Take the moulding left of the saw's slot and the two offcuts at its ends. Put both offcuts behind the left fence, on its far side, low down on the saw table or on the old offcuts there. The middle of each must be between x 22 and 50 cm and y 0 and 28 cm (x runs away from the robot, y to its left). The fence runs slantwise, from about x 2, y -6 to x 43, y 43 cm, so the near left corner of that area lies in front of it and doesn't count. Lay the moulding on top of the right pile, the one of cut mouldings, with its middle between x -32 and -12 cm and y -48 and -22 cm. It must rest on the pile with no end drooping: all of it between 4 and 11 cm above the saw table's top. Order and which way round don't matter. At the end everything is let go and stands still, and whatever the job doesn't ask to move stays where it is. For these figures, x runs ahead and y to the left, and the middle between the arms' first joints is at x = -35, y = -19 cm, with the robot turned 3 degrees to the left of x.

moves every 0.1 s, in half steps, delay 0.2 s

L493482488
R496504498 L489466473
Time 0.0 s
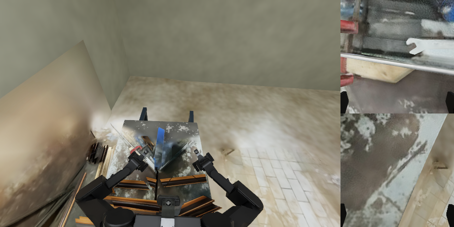C545 R559751381503581559582465544099e620727305 L444756383502584555574535443099e376727315

R496504498 L475456441494526494500
R496502500 L460456418487550489500e410376416
R496502500 L428466411488556493488e405350392
R496502500 L430478409482564495488
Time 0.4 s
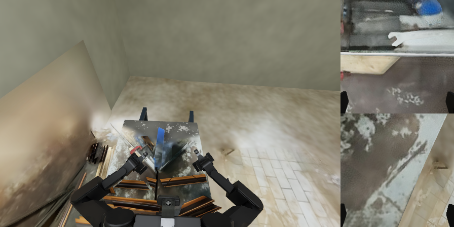C545 R559751381503581559582465544099e620727305 L445752374516586548566527430099e371721311

R496502498 L446498410477566489487
L442508427479560489494
L443518439478548493500
L458524452480540493500
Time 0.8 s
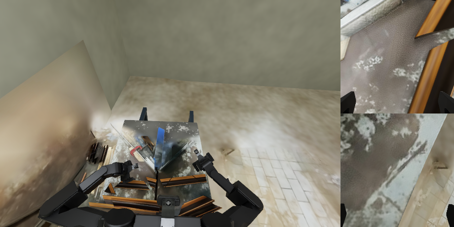C545 R559751381503581559582465544099e620727305 L437748353543588521521513403082e359698294

L481528469486524495500
L493530484492510496500
L504522490494506498500
L504516494
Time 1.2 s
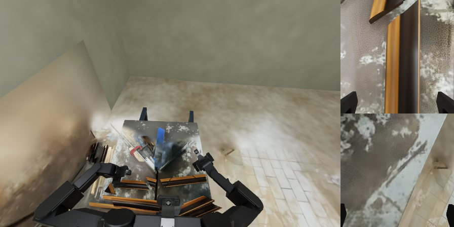C545 R559751381503581559582465544099e620727305 L430750344549587500494503400080e358695292

L504508498
L502506496
L504506496
L502506496
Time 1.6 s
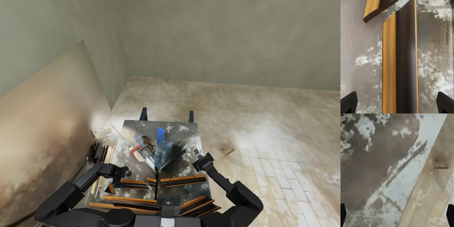C545 R559751381503581559582465544099e620727305 L430752344549587498493502400080e358696292

L502506496
L502504498
L502504498
L502504498
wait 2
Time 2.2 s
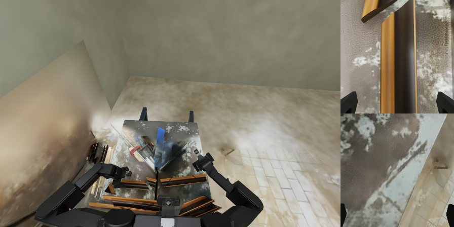C545 R559751381503581559582465544099e620727305 L431753343550587497493501400080e358696292

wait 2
L506522498
L514546497
L524562495
L532560496502500498500
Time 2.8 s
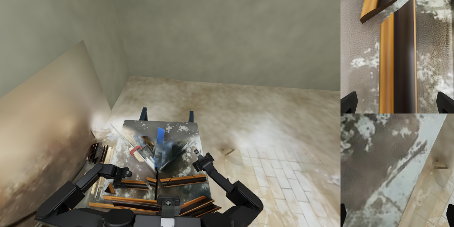C545 R559751381503581559582465544099e620727305 L431756343550587497493500400080e358698293

L526544499
L520530495
L508510504
hold
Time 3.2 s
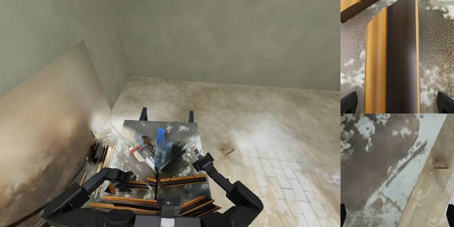C545 R559751381503581559582465544099e620727305 L436767342550586496493500400080e360705295

L500498502502500502460
L500498502502500502460
L502496500502502500471
L500496502500500500483
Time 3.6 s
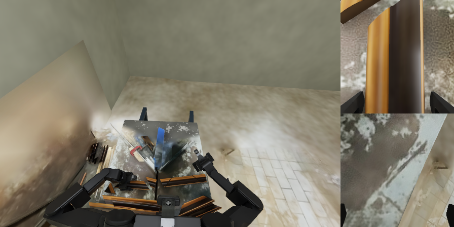C545 R559751381503581559582465544099e620727305 L437768342550586497494500400061e360706296

L500498502500500500483
L500498502502500500483
L498474502
L492454500
L510426496
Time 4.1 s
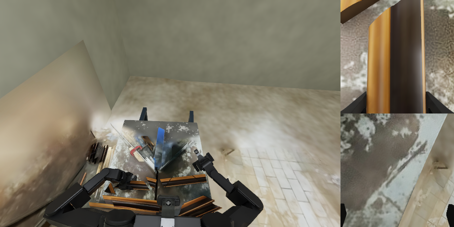C545 R559751381503581559582465544099e620727305 L437768342550586497494500400055e360706296

L524406491
L571420469504500502490
L604444447
L637464423502510496490
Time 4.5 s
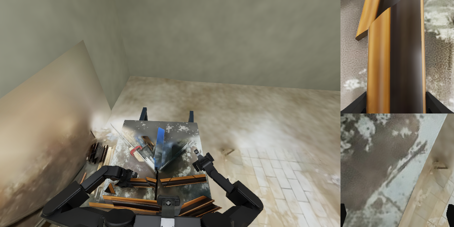C545 R559751381503581559582465544099e620727305 L441755342549587499498500400055e360703297

L651472423504510492490
L648478421502510494490
L643482423502510496490
L647484425504510492490
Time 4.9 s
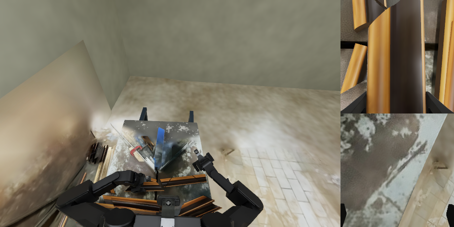C545 R559751381503581559582465544099e620727305 L464750332548588500502499400055e368714309

L643488423502510492490e656578627
L638494421500508494490e680560622
L631496428504510500490
L634502422498510496490
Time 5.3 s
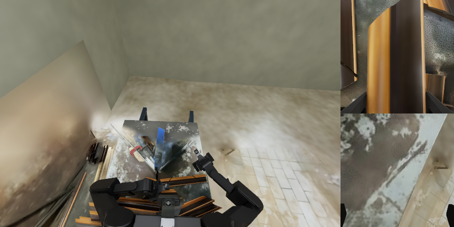C545 R559751381503581559582465544099e620727305 L492749321549587502505500400055e395733331

L633506430500506498490e716472588
L619516444502504504490e699454565
L616520452506506506490
L596526463
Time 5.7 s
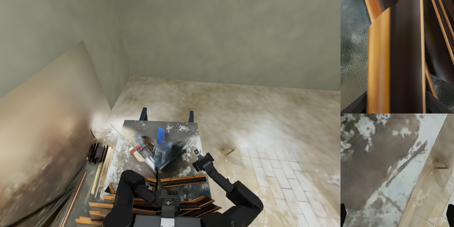C545 R559751381503581559582465544099e620727305 L519749306551586500503498400055e435737347

L579532470
L549534484e562478503
L530532491e545464512
L508520502506500506490
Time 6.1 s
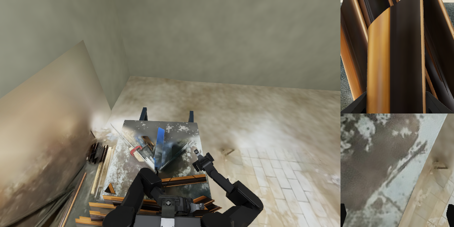C545 R559751381503581559582465544099e620727305 L537752298552586500501499400055e461734349

L502508508
L500504504
L502502506
L500502506
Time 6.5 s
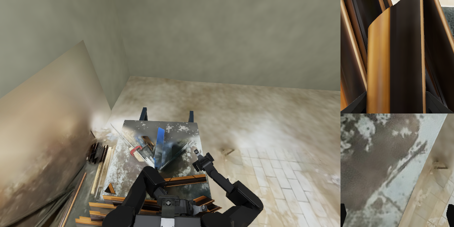C545 R559751381503581559582465544099e620727305 L539755297550586500502499400055e466731350

L500502506
L500502504
L500502504
hold
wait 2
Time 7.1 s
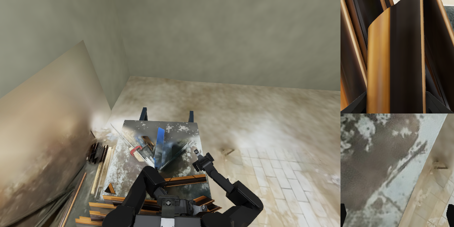C545 R559751381503581559582465544099e619727305 L539756297550587501502500400055e466731350

L500500502500500500517
L500500500500500500517
L500500502500500500514
hold
hold
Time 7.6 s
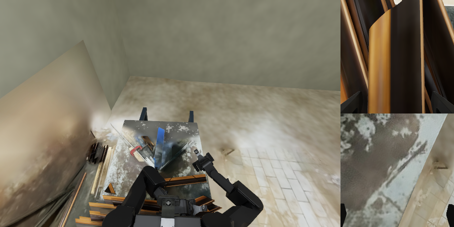C545 R559751381503581559582465544099e619727305 L539756297550587501502500400070e466730350

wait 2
L486480501
L472460501
L448422502500506498500e488420539
L428396501500510496500e476392549
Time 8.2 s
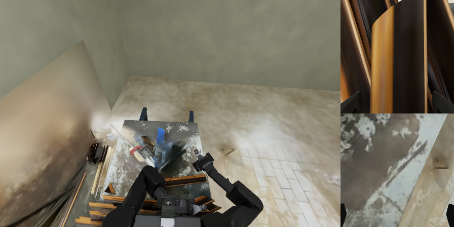C545 R559751381503581559582465544099e619727305 L538755298548588502503500400070e465728351

L407408528506514496500
L392440543500514496500
L373478576496506500506e256462508
L372492588498506498506e226440473
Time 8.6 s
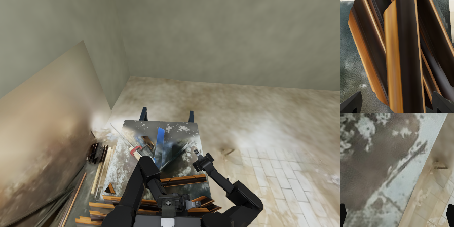C545 R559751381503581559582465544099e619727305 L524739301547588499495502400070e455712358

L369500608506502500506
L371510604502500504500
L379520612500498506500
L379524616500498506500
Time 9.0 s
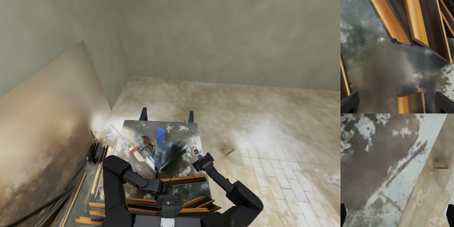C545 R559751381503581559582465544099e619727305 L499739315547588492482501402077e407703351

L383530614500496504500
L389536607500496504500
L412542590500496504500
L430546577500494506500
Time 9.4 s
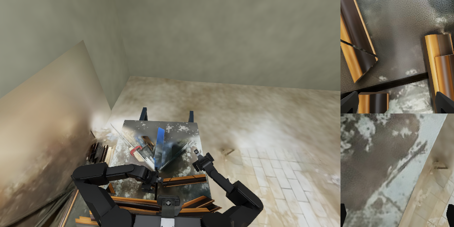C545 R559751381503581559582465544099e619727305 L476743333544589488474501404077e379695332

L460544544498496504500
L481546521496494502500
L492532500
L496516494
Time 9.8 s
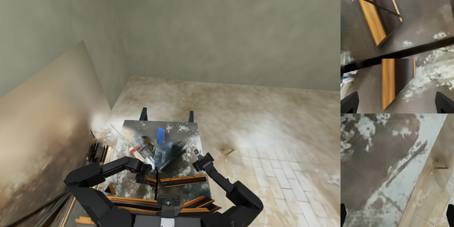C545 R559751381503581559582465544099e619727305 L466750347543590491474503403077e374694327

L498508494
L498508494
L498508494
L498508494
L498506494
L498504498
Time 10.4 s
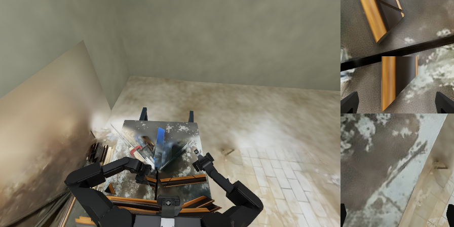C545 R559751381503581559582465544099e619727305 L466752347543590490475501403077e374696327

hold
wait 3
L510522496
L522544493
L533560482
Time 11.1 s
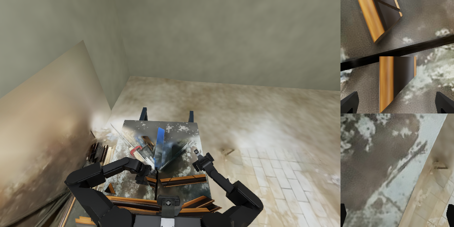C545 R559751381503581559582465544099e619727305 L466753347543590491475502403077e375697327

L545566482
L537552484
L525538489
L514516497
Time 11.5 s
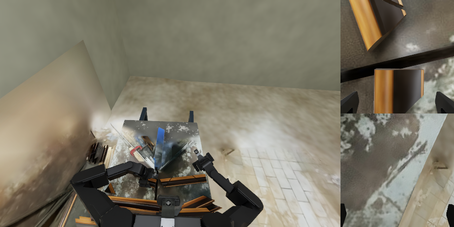C545 R559751381503581559582465544099e619727305 L470764345543590491476502403077e377703329

L510506498
L510500496500502500460
L510500496500502500460
L510500494498504498473
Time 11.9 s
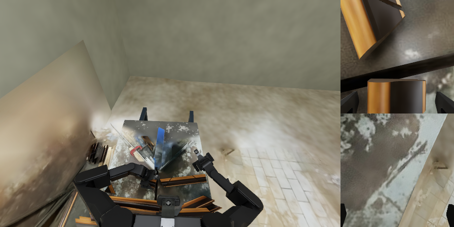C545 R559751381503581559582465544099e619727305 L472768345543590491476501403071e379706330

L508500494498502498483
L504500498500500500483
L502500498500500500483
L496478500
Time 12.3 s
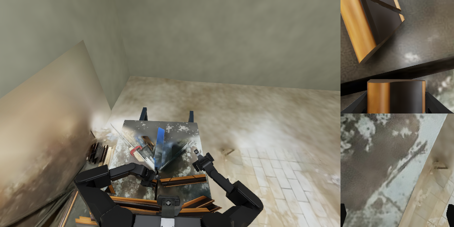C545 R559751381503581559582465544099e619727305 L472768345543590490476501403055e380706331

L490454502
L467420530502482500490
L449392556506464500490
L418402590508448502490
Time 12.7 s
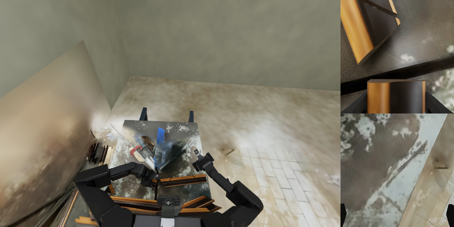C545 R559751381503581559582465544099e619727305 L472764344543590487477497403055e379704330

L413416610508440500490
L412440626506434500490
L407452643508430502490
L411462644506430500490
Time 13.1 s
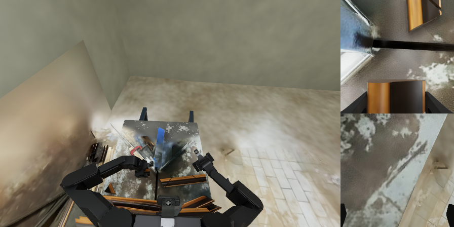C545 R559751381503581559582465544099e619727305 L460749359544590502511497401055e371694323

L415464646504432500490e500502500
L419468648504432500490e511508516
L435472651506434496490
L445490643502438498490
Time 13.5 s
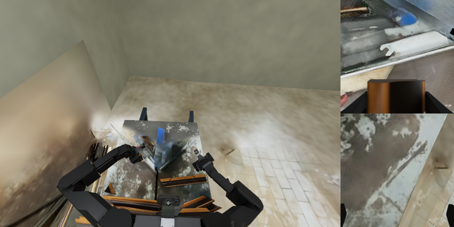C545 R559751381503581559582465544099e619727305 L443743386535591524555500417055e371692322

L441490647502436498490
L439488653504434500490
L439486655506434500490
L447500651504436500490
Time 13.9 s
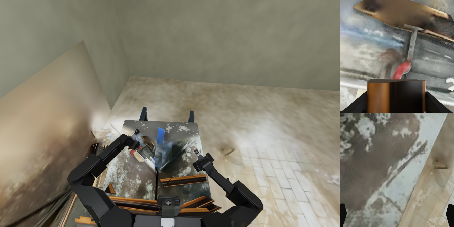C545 R559751381503581559582465544099e619727305 L433745413522591536586499449055e379694332

L449514645504436500490
L455544614504452500490
L460568584502466500490
L458580544498478500490
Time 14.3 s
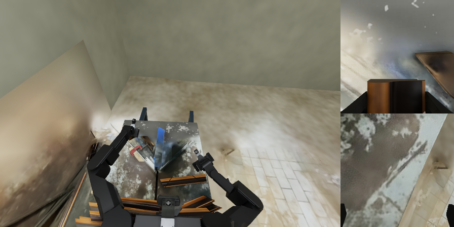C545 R559751381503581559582465544099e619727305 L427749441506590543599500486055e395696346

L463588516496486500490
L470574497496492500490e518540503
L478550497498494500490
L494518502502496494490
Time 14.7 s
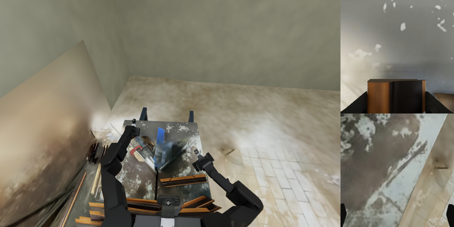C545 R559751381503581559582465544099e619727305 L423763450501590544600501496055e408701353

L498498504
hold
hold
hold
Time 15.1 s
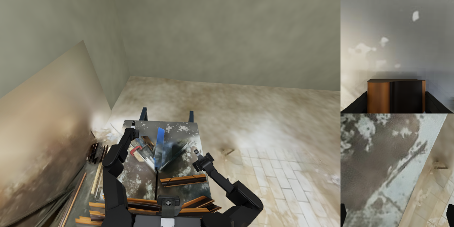C545 R559751381503581559582465544099e619727305 L422768449501590544600501497055e409704353

hold
hold
hold
hold
hold
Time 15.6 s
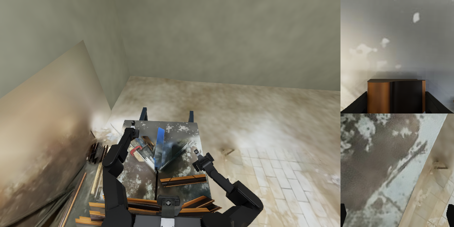C545 R559751381503581559582465544099e619727305 L421767450501590544600500498055e409704353

L498500500500498500517
L500502500500498500517
L500502500500500500515
hold
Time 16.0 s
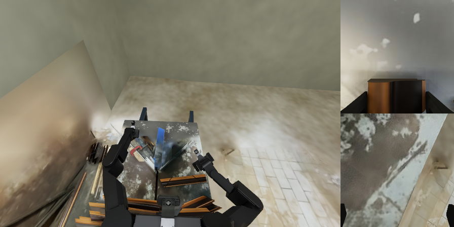C545 R559751381503581559582465544099e619727305 L421767450501590544600500498062e409704353

hold
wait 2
L500478494
L497456488
L492426456498498498500
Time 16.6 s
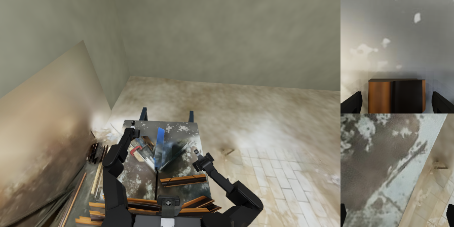C545 R559751381503581559582465544099e619727305 L421767449500590544600500499070e408704353

L473408427496490498500
L467410397496488496500
L478422379494488494500
L492436368494492494505
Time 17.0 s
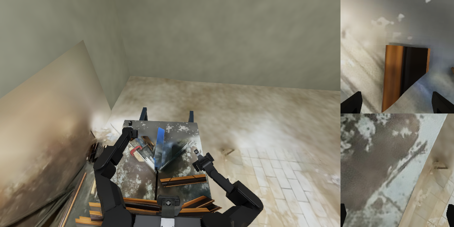C545 R559751381503581559582465544099e619727305 L417757438497593538600500509070e397702346

L487456360492490496505
L479472353488488497500
L477474353488488495500
L473478353490486496500
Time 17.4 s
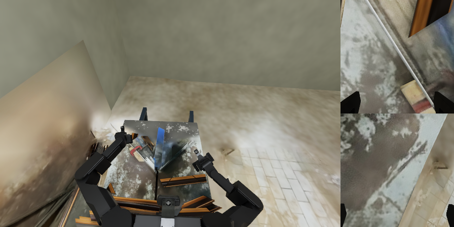C545 R559751381503581559582465544099e619727305 L412747413496595530597497523074e379698332

L473484353490486496500
L475490351488486497505e446454408
L471492351488484497505e451450406
L465490351488486501500
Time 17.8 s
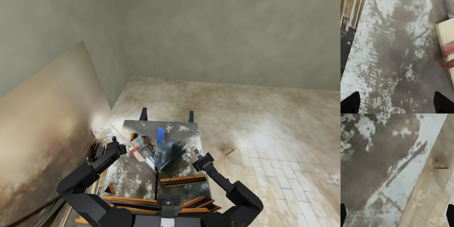C545 R559751381503581559582465544099e619727305 L406745385497598520593495538075e367694316

L469492353488484497500
L471506361490484496500
L472514365488486499500
L477514391490488500500
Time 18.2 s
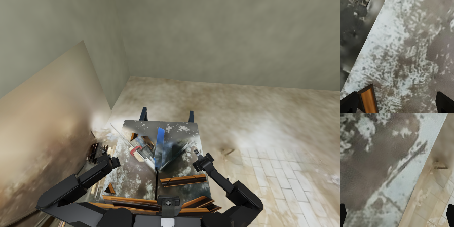C545 R559751381503581559582465544099e619727305 L400745358498599510586497551078e360687298

L480516413494490500500
L487518445
L484516467498498502500
L493506486
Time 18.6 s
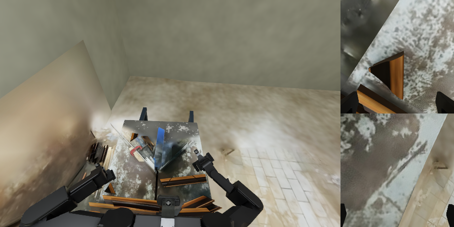C545 R559751381503581559582465544099e619727305 L397751338499600504581499558078e356684285

L492500490
L492494494
L492494494
L492494494
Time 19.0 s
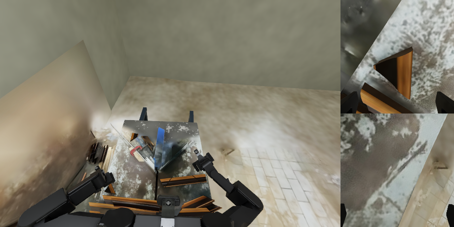C545 R559751381503581559582465544099e619727305 L397753336500600503581499558078e356682282

L494494494
L496496498
hold
hold
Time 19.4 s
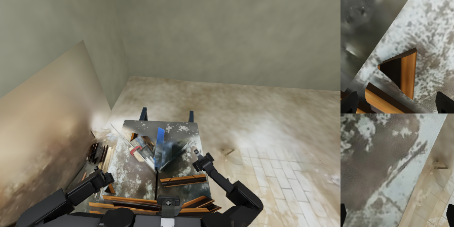C545 R559751381503581559582465544099e619727305 L395752335499600503581500559078e356681281

hold
L500524500
L498548500
L498570492
L496578496494496500500
L500568496494498498500
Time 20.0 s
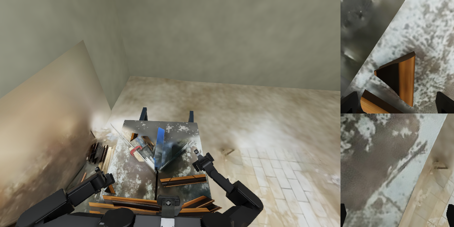C545 R559751381503581559582465544099e619727305 L395757336498600506582498558078e356682282

L508554498494500496500
L502532496
L506520496494498498500
L508514496
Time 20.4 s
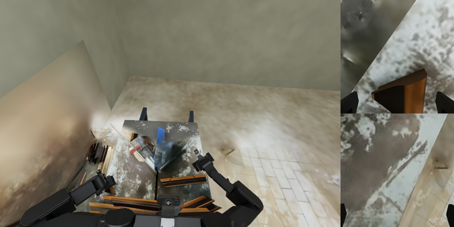C545 R559751381503581559582465544099e619727305 L394766336497600506581499558078e356684284

L510514498
L508514500
L508512500
L506510498
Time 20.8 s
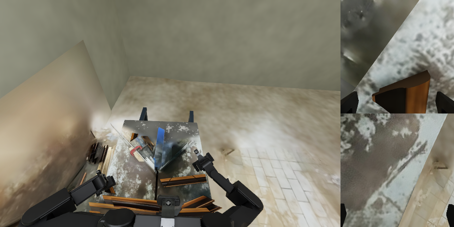C545 R559751381503581559582465544099e619727305 L394767336497600505581499559078e356685284

L502506498
L500504498
hold
hold
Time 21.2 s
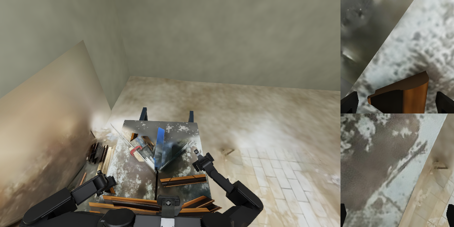C545 R559751381503581559582465544099e619727305 L395768336498600504581499559078e356686285

hold
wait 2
L500500500500500500460
L500500500500500500460
L500500500500500500473
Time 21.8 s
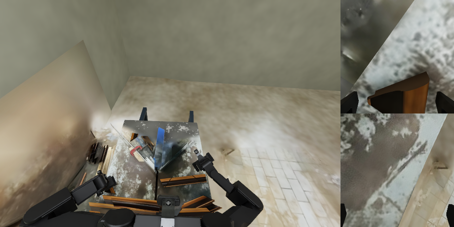C545 R559751381503581559582465544099e619727305 L395768336498600504581499559072e356686285

L500500498500500500483
L500500500500502500483
L500500498500500500483
L502480504
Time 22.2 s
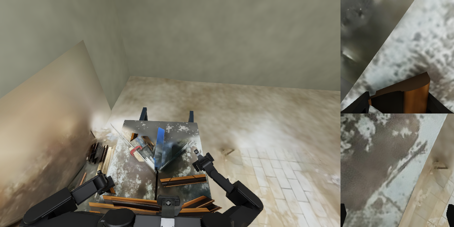C545 R559751381503581559582465544099e619727305 L395768336498600504581499559054e356686285

L504458510
L518430551504506500490
L534412588508512500490
L558424617510516494490
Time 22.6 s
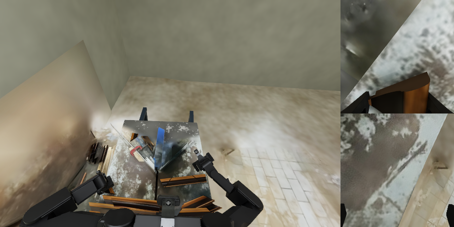C545 R559751381503581559582465544099e619727305 L394764336497600499580503560054e357686287

L554438626506516498490
L541448636504512502490
L541454642504510500490
L537462642506508502490
